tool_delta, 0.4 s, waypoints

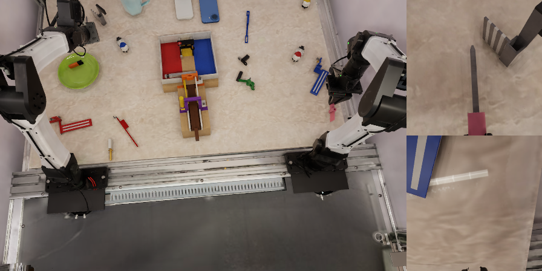R 440 864 372, -3 96 -26, 100 1 -9, 9. L -423 841 629, -15 76 63, 98 2 21, 12. Camera 912, 0 96 28, 100 0 0

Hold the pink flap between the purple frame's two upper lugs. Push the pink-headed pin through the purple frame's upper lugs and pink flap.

R531466471500520489491 L517543434489509518489
